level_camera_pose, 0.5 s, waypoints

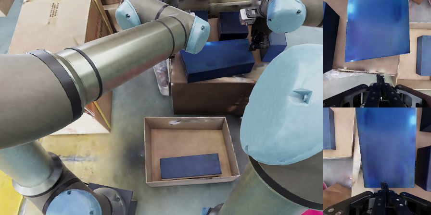R 276 626 511, -3 100 3, -2 -3 100, 0. L -22 628 499, 4 100 -5, 8 -5 -100, 0. Camera 1058, -9 91 41, 100 9 0
R569656378497600503498497600000 L494657375504600495508495400000

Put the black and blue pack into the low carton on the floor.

R576658380497600503498497600000 L502659376504600495508495400000
